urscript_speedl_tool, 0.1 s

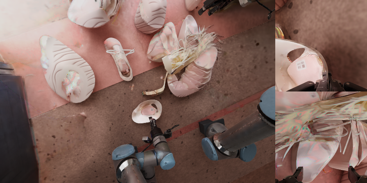R 428 585 341, -31 91 -27, -90 -38 -23, 87. L 188 750 -295, -6 92 39, 14 39 -91, 3. Camera 795, 12 98 -12, 99 -12 0

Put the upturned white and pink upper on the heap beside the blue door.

speedl(in_tool([0.000, 0.000, 0.000, 0.00, 0.00, 0.00]), a=5) # right
rq_move(2) # right
speedl(in_tool([0.000, 0.000, 0.000, 0.00, 0.00, 0.00]), a=5) # left
rq_move(255) # left
